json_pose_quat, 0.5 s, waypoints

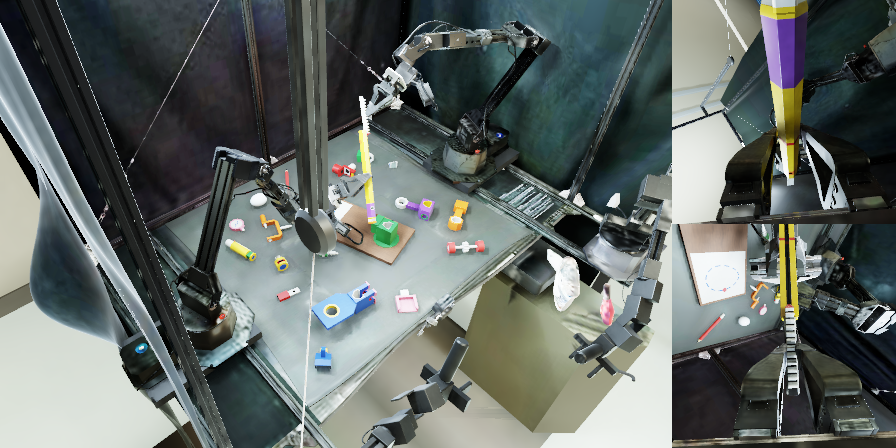R 91 -123 328, 2 76 -65, -44 59 68, 7. L 7 -43 208, -46 -81 38, 46 -58 -67, 22. Camera -682 661 1017, 54 -46 -71, -66 -75 0
{"right": {"position": [0.091, -0.123, 0.328], "rotation": [0.102, -0.199, 0.886, 0.406], "gripper": 0.007}, "left": {"position": [0.007, -0.043, 0.208], "rotation": [0.100, 0.332, 0.449, -0.824], "gripper": 0.022}}

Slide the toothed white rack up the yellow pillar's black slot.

{"right": {"position": [0.076, -0.113, 0.319], "rotation": [0.108, -0.204, 0.881, 0.413], "gripper": 0.000}, "left": {"position": [0.009, -0.042, 0.208], "rotation": [0.101, 0.333, 0.446, -0.825], "gripper": 0.000}}
